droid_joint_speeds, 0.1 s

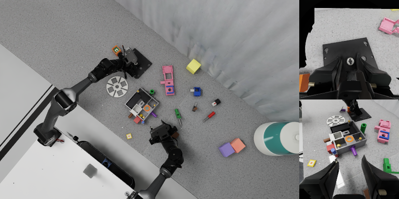R joints -1 99 -70 55 59 -90, 386 -144 86, 32 70 -64, 91 -41 0, 53. L joints -9 131 -113 -13 38 15, 587 159 21, 62 -22 -75, -34 -94 0, 36. Camera 274 -165 1503, 13 9 -99, 61 -79 1

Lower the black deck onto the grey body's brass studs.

[0.00, 0.00, 0.00, 0.00, 0.00, 0.00, 0.46, 0.00, -0.02, 0.02, 0.00, -0.01, 0.00, 0.63]
